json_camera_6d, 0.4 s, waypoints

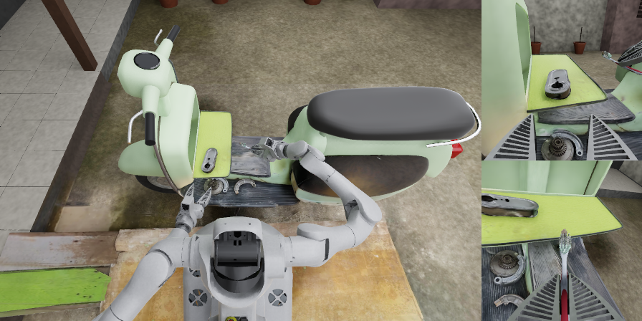R 65 -56 1344, -58 -6 81, 38 -90 21, 9. L -186 133 1238, 20 -58 79, 98 17 -12, 75. Camera 1423, 1 -54 -84
{"right": {"position": [0.065, -0.056, 1.344], "rotation": [-0.720, -0.426, -0.547, 0.376, -0.903, 0.208], "gripper": 0.009}, "left": {"position": [-0.186, 0.133, 1.238], "rotation": [0.060, -0.797, -0.600, 0.979, 0.166, -0.122], "gripper": 0.075}}

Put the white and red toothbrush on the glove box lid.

{"right": {"position": [0.030, -0.086, 1.334], "rotation": [-0.653, -0.597, -0.466, 0.570, -0.793, 0.216], "gripper": 0.000}, "left": {"position": [-0.186, 0.133, 1.238], "rotation": [0.059, -0.797, -0.601, 0.979, 0.165, -0.122], "gripper": 0.075}}
